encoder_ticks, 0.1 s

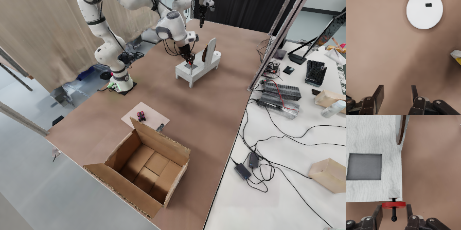R joints 6 -9 20 -138 27 148 -70, 489 -258 262, 22 33 -92, 95 -27 13, 41. L joints -21 -30 -11 -150 -6 120 -58, 319 336 270, 0 0 -100, 52 -86 0, 44. Camera 853 -1111 864, -31 50 -81, 86 51 -2
2116,1951,2278,479,2352,3727,1255,41,1815,1702,1919,336,1984,3409,1389,44

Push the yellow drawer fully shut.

2116,1952,2276,482,2356,3716,1253,58,1815,1702,1919,336,1984,3409,1389,44
